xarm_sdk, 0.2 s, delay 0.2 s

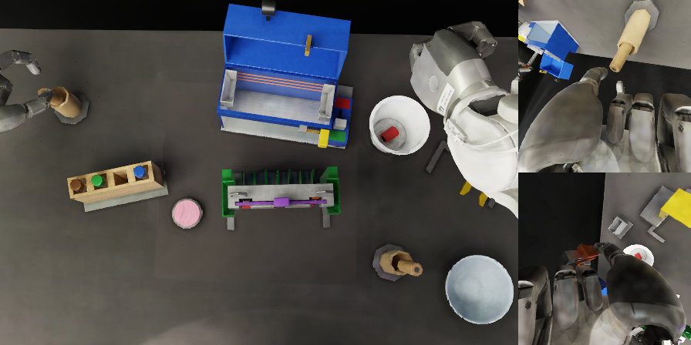R 585 -245 219, 65 -45 -61, -67 -72 -18, 16, tips -49 -75 197, -47 -97 196, -29 -70 100, -9 -76 95, 9 -85 85. L 553 369 132, 37 -47 -80, 87 49 11, 31, tips -47 77 194, -44 115 194, -23 78 97, -4 79 91, 17 85 83. Camera 302 11 866, 16 1 -99, 4 -100 -1
right.set_servo_cartesian([585.1, -245.4, 219.0, -163.6, -50.4, -55.6])
right.set_gripper_position(144)
right.move_thumb(-49.0, -75.0, 196.5)
right.move_index(-46.7, -97.0, 196.1)
right.move_middle(-29.2, -70.4, 100.1)
right.move_ring(-9.1, -75.5, 95.1)
right.move_little(8.5, -84.8, 84.6)
left.set_servo_cartesian([553.1, 369.4, 132.1, 171.9, 36.2, 114.4])
left.set_gripper_position(266)
left.move_thumb(-46.8, 76.8, 194.4)
left.move_index(-44.3, 115.1, 194.2)
left.move_middle(-23.4, 77.6, 97.2)
left.move_ring(-3.7, 78.8, 90.5)
left.move_little(16.5, 85.3, 83.3)

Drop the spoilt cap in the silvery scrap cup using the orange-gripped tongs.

right.set_servo_cartesian([614.9, -300.6, 210.5, -166.5, -51.3, -42.8])
right.set_gripper_position(0)
left.set_servo_cartesian([553.2, 369.3, 132.1, 171.8, 36.3, 114.4])
left.set_gripper_position(283)
left.move_thumb(-46.8, 76.9, 194.4)
left.move_index(-44.2, 114.6, 194.0)
left.move_middle(-23.5, 77.7, 97.2)
left.move_ring(-3.6, 78.7, 90.6)
